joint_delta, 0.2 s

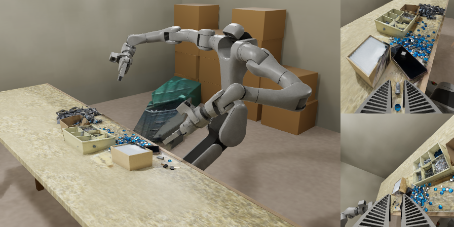R joints 12 -83 -104 -70 95 -59 70, 532 -306 278, 36 89 -30, 30 -41 -86, 23. L joints 125 64 -38 -131 -51 46 -32, 448 241 106, 52 -53 -67, -71 -70 0, 24. Camera 961 1686 797, -32 -88 -34, -94 34 0

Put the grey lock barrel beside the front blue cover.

done
